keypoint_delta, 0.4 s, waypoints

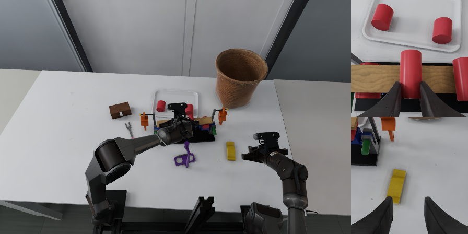R 328 740 352, -8 75 66, 99 -1 13, 36. L 22 782 500, -7 76 64, 100 1 10, 23. Camera 937, 1 83 56, 100 -2 0

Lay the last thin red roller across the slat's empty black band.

R498500498493499499502501501 L503515502479501495524502500
